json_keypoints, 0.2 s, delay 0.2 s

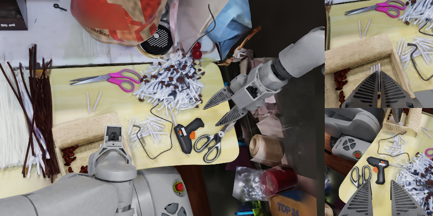R 491 -352 112, -14 32 -94, 93 37 -1, 54. L 464 -23 33, 28 -8 -96, -26 -96 0, 3. Camera 388 38 799, 21 -31 -93, -26 -93 26
{"right": {"points": [507.3, -390.7, 224.4, 456.4, -365.4, 112.5, 524.9, -338.0, 111.9]}, "left": {"points": [430.1, -13.1, 147.5, 460.6, -33.9, 32.8, 466.7, -11.6, 32.7]}}

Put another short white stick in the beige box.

{"right": {"points": [507.5, -390.9, 224.4, 455.9, -365.8, 112.5, 525.5, -338.0, 111.8]}, "left": {"points": [429.6, -13.1, 146.7, 458.4, -40.9, 32.1, 468.7, -5.4, 32.0]}}
